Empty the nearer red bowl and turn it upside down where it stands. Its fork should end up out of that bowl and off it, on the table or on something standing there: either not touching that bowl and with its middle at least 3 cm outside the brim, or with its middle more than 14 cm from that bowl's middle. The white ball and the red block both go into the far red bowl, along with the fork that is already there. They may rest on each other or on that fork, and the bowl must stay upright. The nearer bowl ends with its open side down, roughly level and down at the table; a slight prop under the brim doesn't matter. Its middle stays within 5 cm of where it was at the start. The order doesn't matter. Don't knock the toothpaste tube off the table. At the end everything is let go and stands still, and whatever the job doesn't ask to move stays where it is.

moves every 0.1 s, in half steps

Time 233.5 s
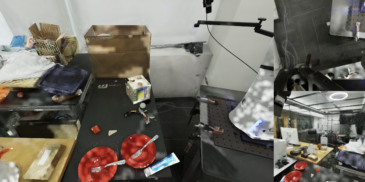C539 R582530429534594505480513403087e650465347

R463534488501504503500
R427568474501510505500
R393600460502514508500
R377618453502518508500
R371626452500520507500
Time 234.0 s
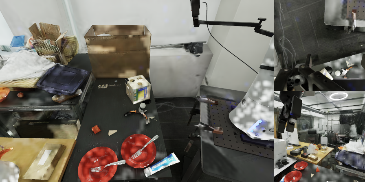C539 R568543423531595505475513404087e644463350

R370624453502520508500
R369624455501520510500
R371622454501522510500
R371620454501522510500
R371620454501522510500
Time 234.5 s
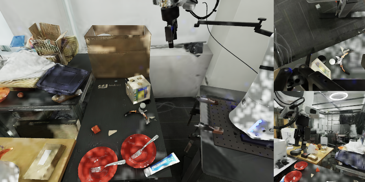C539 R544566415526597503465512407087e627462357

R370620453501522510500
R369622455501522510500
R366620456499522509500
R362618458499522509500
R359620459499522509500
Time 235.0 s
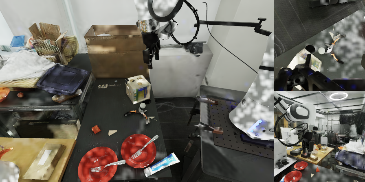C539 R522589405520598501454510412087e606465363

R358620461502522508500
R358622461502522508500
R357624460500522507500
R355624459499522509500
R355626459499522509500
